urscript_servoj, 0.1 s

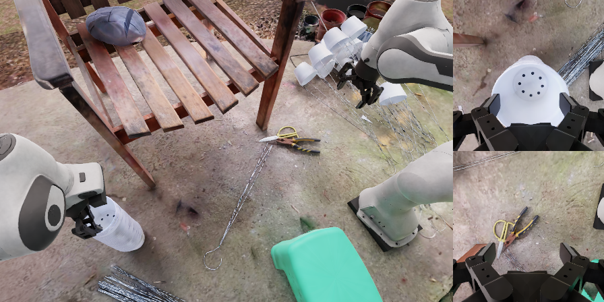R joints 2 -42 0 -154 4 113 43, 327 -461 323, 1 6 -100, -100 -4 -1, 85. L joints -9 -40 -9 -151 -6 111 39, 315 378 331, -2 0 -100, -99 13 2, 78. Camera 18 156 969, 42 -22 -88, -45 -89 0
servoj([0.0331, -0.7280, 0.0022, -2.6962, 0.0654, 1.9805, 0.7509]) # right
rq_move(0) # right
servoj([-0.1488, -0.6999, -0.1552, -2.6437, -0.1088, 1.9302, 0.6873]) # left
rq_move(20) # left

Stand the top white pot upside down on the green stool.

servoj([0.1255, -0.7845, -0.0515, -2.7066, 0.1695, 1.9477, 0.6479]) # right
servoj([-0.1456, -0.7461, -0.1523, -2.5644, -0.1069, 1.8204, 0.6789]) # left
rq_move(21) # left
